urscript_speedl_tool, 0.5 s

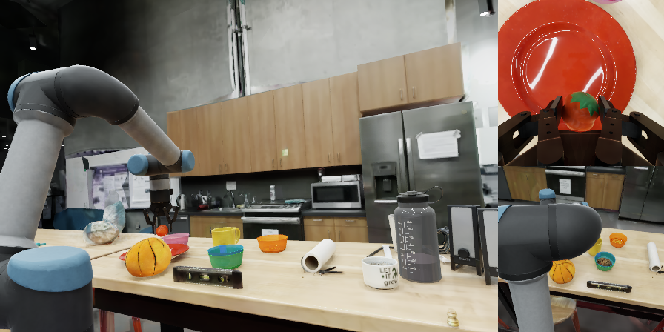R -350 165 1126, 0 100 0, 98 0 22, 43. Camera 274, 0 -5 100, 100 8 0

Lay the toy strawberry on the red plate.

speedl(in_tool([0.036, -0.060, 0.144, 0.00, 0.00, 0.00]), a=5)
rq_move(246)
